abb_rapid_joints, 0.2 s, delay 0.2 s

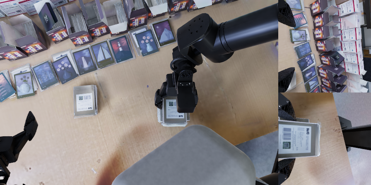R joints 78 -145 -39 -107 -10 -19 46, 232 -123 91, -42 15 -89, 31 95 2, 83. L joints 21 11 30 -153 -14 74 -55, 369 349 234, 77 -19 -61, -25 -97 -2, 92. Camera 187 21 1020, 15 -5 -99, -32 -95 0
T_ROB_R: MoveAbsJ [78.0,-145.2,-39.1,-107.0,-10.3,-18.7,46.0], vmax, fine, tool0;
T_ROB_R: g_MoveTo 82.7;
T_ROB_L: MoveAbsJ [20.7,11.0,29.5,-153.5,-14.2,73.8,-55.0], vmax, fine, tool0;
T_ROB_L: g_MoveTo 92.4;

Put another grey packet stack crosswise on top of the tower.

T_ROB_R: MoveAbsJ [78.9,-146.7,-39.2,-105.5,-9.0,-19.5,46.0], vmax, fine, tool0;
T_ROB_R: g_MoveTo 66.1;
